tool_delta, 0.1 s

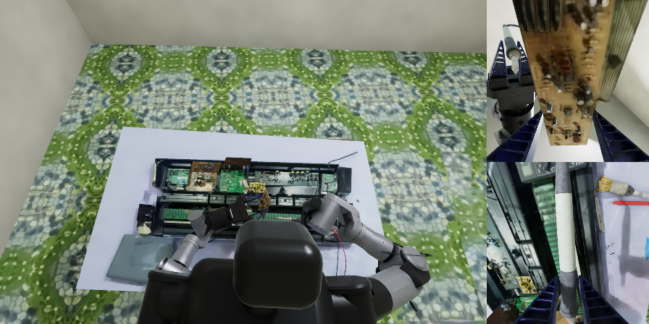R 240 1109 288, -1 99 16, -21 15 -97, 26. L 83 1066 354, 94 -15 29, -30 0 95, 62. Camera 1318, 0 89 46, 100 0 0

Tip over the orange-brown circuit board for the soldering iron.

R486490530500500500474 L500500500500500500460
